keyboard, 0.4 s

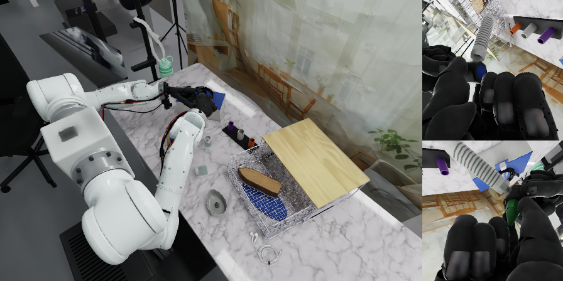R -58 681 714, -49 38 78, -83 7 -55, 16, tips 6 -128 191, 19 -145 184, 11 -119 114, 15 -111 103, 21 -115 96. L -67 706 728, 60 21 -78, 79 1 61, 27, tips -28 136 201, -20 163 200, -11 118 119, -7 114 105, 2 117 92. Camera 964, 0 80 60, 100 0 0

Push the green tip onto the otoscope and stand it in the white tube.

R> r1 z17 thumb -7 4 2 index -2 -7 6 L> x27
